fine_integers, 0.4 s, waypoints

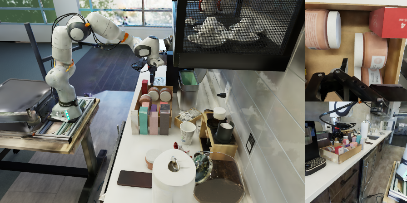R 571 201 144, -2 1 -100, -3 100 1, 87. Camera 729 -1108 862, -10 83 -55, 99 12 0
57070,20084,14440,458,-31214,-210,8728

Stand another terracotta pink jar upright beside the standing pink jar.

57612,20304,7861,186,-31406,33,8760
